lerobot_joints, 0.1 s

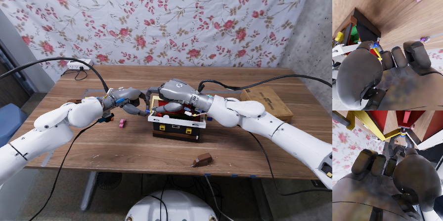R joints -30 -38 -46 -85 -49 36 -18, 502 85 166, 17 73 -67, -62 -45 -65, 31, tips -41 -141 236, -40 -181 236, -13 -138 139, 5 -143 129, 24 -149 124. L joints 53 54 26 -111 23 2 -13, 520 108 103, 1 -50 -87, 100 -1 2, 12, tips -52 157 221, -52 177 222, -25 148 130, -6 153 123, 13 163 111. Camera 39 18 617, 69 2 -73, 1 -100 -1
{"right_j1.pos": -30.0, "right_j2.pos": -37.5, "right_j3.pos": -46.1, "right_j4.pos": -85.3, "right_j5.pos": -48.9, "right_j6.pos": 35.6, "right_j7.pos": -18.4, "right_grip.pos": 33, "right_thumb_x.pos": -40.8, "right_thumb_y.pos": -140.8, "right_thumb_z.pos": 235.6, "right_index_x.pos": -39.8, "right_index_y.pos": -180.8, "right_index_z.pos": 236.0, "right_middle_x.pos": -12.8, "right_middle_y.pos": -138.5, "right_middle_z.pos": 139.2, "right_ring_x.pos": 4.9, "right_ring_y.pos": -143.4, "right_ring_z.pos": 129.4, "right_little_x.pos": 24.1, "right_little_y.pos": -148.9, "right_little_z.pos": 124.0, "left_j1.pos": 52.6, "left_j2.pos": 53.8, "left_j3.pos": 25.8, "left_j4.pos": -111.0, "left_j5.pos": 22.8, "left_j6.pos": 1.8, "left_j7.pos": -13.0, "left_grip.pos": 13, "left_thumb_x.pos": -51.5, "left_thumb_y.pos": 156.7, "left_thumb_z.pos": 220.9, "left_index_x.pos": -51.8, "left_index_y.pos": 177.4, "left_index_z.pos": 222.3, "left_middle_x.pos": -24.8, "left_middle_y.pos": 147.6, "left_middle_z.pos": 130.0, "left_ring_x.pos": -5.9, "left_ring_y.pos": 152.6, "left_ring_z.pos": 122.5, "left_little_x.pos": 12.6, "left_little_y.pos": 163.0, "left_little_z.pos": 111.1}

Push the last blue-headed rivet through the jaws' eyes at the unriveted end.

{"right_j1.pos": -30.0, "right_j2.pos": -37.5, "right_j3.pos": -46.1, "right_j4.pos": -85.3, "right_j5.pos": -48.9, "right_j6.pos": 35.6, "right_j7.pos": -18.4, "right_grip.pos": 35, "right_thumb_x.pos": -40.6, "right_thumb_y.pos": -141.2, "right_thumb_z.pos": 235.5, "right_index_x.pos": -39.6, "right_index_y.pos": -180.1, "right_index_z.pos": 235.8, "right_middle_x.pos": -12.8, "right_middle_y.pos": -138.5, "right_middle_z.pos": 139.2, "right_ring_x.pos": 4.9, "right_ring_y.pos": -143.5, "right_ring_z.pos": 129.3, "right_little_x.pos": 24.0, "right_little_y.pos": -148.9, "right_little_z.pos": 124.0, "left_j1.pos": 52.6, "left_j2.pos": 53.7, "left_j3.pos": 25.9, "left_j4.pos": -110.8, "left_j5.pos": 22.6, "left_j6.pos": 1.3, "left_j7.pos": -13.0, "left_grip.pos": 0, "left_thumb_x.pos": -51.6, "left_thumb_y.pos": 156.6, "left_thumb_z.pos": 221.0, "left_index_x.pos": -51.8, "left_index_y.pos": 177.3, "left_index_z.pos": 222.2, "left_middle_x.pos": -24.8, "left_middle_y.pos": 147.6, "left_middle_z.pos": 130.0, "left_ring_x.pos": -5.9, "left_ring_y.pos": 152.6, "left_ring_z.pos": 122.5, "left_little_x.pos": 12.6, "left_little_y.pos": 163.0, "left_little_z.pos": 111.1}
